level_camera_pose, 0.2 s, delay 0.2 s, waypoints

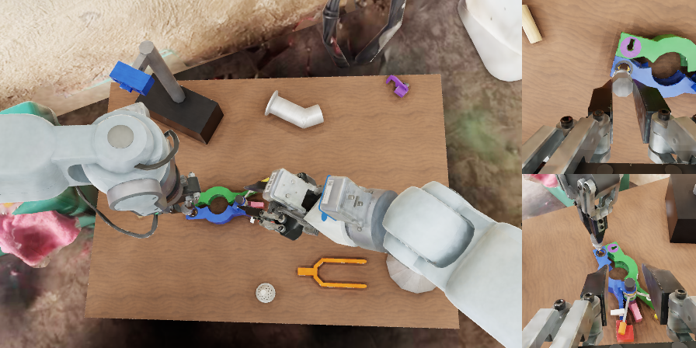R -103 737 162, -78 57 26, 34 3 94, 30. L -216 801 162, -3 100 -1, 95 3 30, 16. Camera 967, -11 96 26, 99 11 0
R474684290422557526534503594030 L446700290497600499595503530016

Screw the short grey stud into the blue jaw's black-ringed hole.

R475691292418554519523501597030 L446700290496600499595504530000
